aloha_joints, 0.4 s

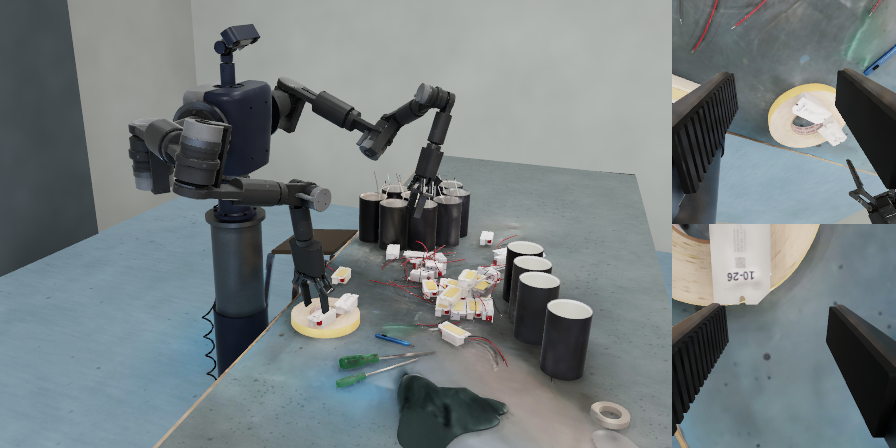R joints 0 49 -15 -106 87 64 -5, 384 -276 110, 7 19 -98, 94 -34 0, 53. L joints -157 -96 137 -62 -66 106 -91, 544 88 268, -19 -30 -93, 58 -80 14, 54. Camera 958 -1669 885, -33 88 -34, 94 35 0
[-2.743, -1.676, 2.391, -1.089, -1.151, 1.853, -1.585, 0.72, 0.002, 0.863, -0.269, -1.845, 1.518, 1.115, -0.082, 0.71]

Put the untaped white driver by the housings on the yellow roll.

[-2.672, -1.527, 2.465, -1.246, -1.134, 1.814, -1.242, 0.75, 0.002, 0.863, -0.269, -1.845, 1.518, 1.115, -0.082, 0.72]
